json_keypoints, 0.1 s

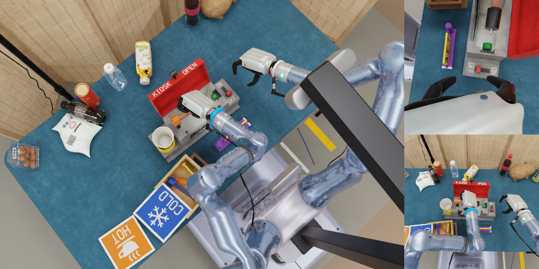R 436 -204 234, -4 42 -91, 100 9 0, 53, tips -1 66 132, 0 138 138, -11 89 83, -29 88 79, -49 93 78. L 477 4 190, 16 21 -96, 99 -10 14, 21, tips 8 73 133, 10 118 139, 16 85 84, 33 86 78, 51 92 73. Camera 204 194 1292, 16 -15 -98, -66 -75 1
{"right": {"points": [440.4, -255.1, 342.4, 399.6, -207.7, 233.8, 472.2, -201.0, 233.8], "thumb": [-1.4, 65.7, 131.6], "index": [0.0, 137.8, 138.3], "middle": [-11.3, 89.3, 82.7], "ring": [-29.5, 88.4, 79.5], "little": [-48.8, 93.4, 78.2]}, "left": {"points": [458.5, -21.6, 305.7, 497.3, 1.7, 192.7, 457.0, 5.9, 187.2], "thumb": [7.6, 72.5, 132.6], "index": [10.0, 117.8, 139.3], "middle": [15.6, 85.2, 84.1], "ring": [32.9, 86.3, 77.6], "little": [51.3, 92.5, 73.4]}}

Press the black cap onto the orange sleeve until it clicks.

{"right": {"points": [440.4, -257.4, 342.4, 396.2, -210.4, 233.6, 476.0, -203.6, 233.6], "index": [0.0, 137.7, 138.3], "ring": [-29.5, 88.4, 79.6]}, "left": {"points": [458.3, -23.5, 290.6, 487.0, 1.3, 176.3, 467.3, 3.4, 173.6], "thumb": [7.5, 72.0, 132.8], "index": [10.0, 117.2, 139.0], "ring": [33.0, 86.2, 77.7], "little": [51.2, 92.5, 73.3]}}
